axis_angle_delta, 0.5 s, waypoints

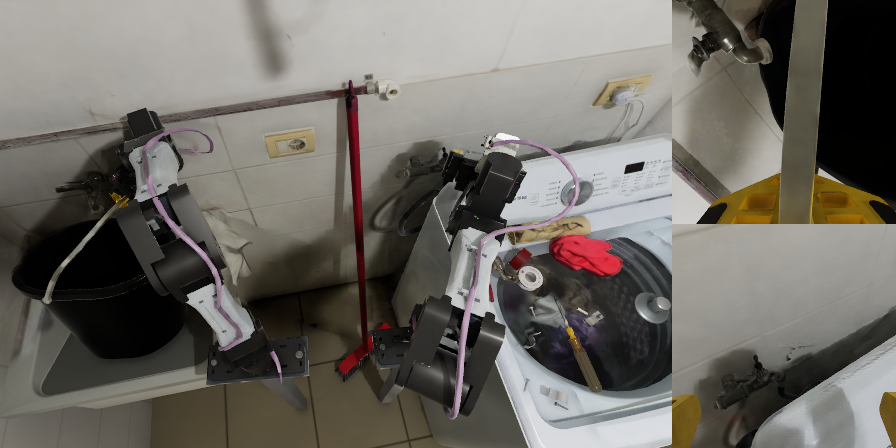R 311 -328 212, 87 -35 -35, -40 -91 -7, 93. L 316 433 175, -1 77 -64, -49 -56 -66, 5. Camera -181 6 864, 50 -2 -87, -9 -100 -2

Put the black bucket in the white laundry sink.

right position: 0.0 0.0 0.0; gripper: 9.4
left position: 0.1 -0.1 -1.7; rotation: 0.14 0.94 0.31 3.2; gripper: 0.0
